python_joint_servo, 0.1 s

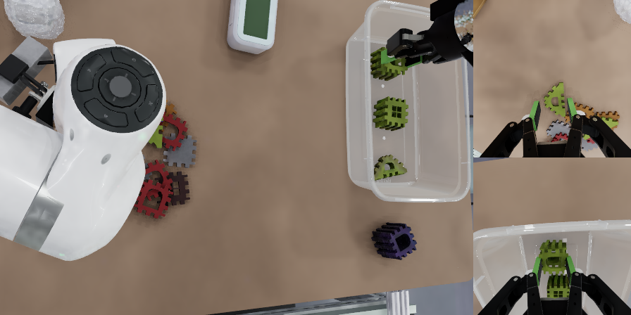R joints 143 -42 -128 -90 -35 115 29, 687 -364 57, 0 0 -100, -7 -100 0, 47. L joints -23 15 -1 -120 2 135 -80, 527 174 23, 0 1 -100, 83 -55 -1, 53. Camera 446 214 721, 8 -36 -93, -2 -93 36
right.servo_j([2.501, -0.738, -2.235, -1.566, -0.619, 2.005, 0.512])
right.gripper.move(0.047)
left.servo_j([-0.404, 0.259, -0.013, -2.093, 0.038, 2.354, -1.398])
left.gripper.move(0.053)

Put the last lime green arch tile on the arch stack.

right.servo_j([2.501, -0.742, -2.240, -1.580, -0.629, 2.030, 0.518])
right.gripper.move(0.006)
left.servo_j([-0.405, 0.269, -0.013, -2.097, 0.039, 2.371, -1.399])
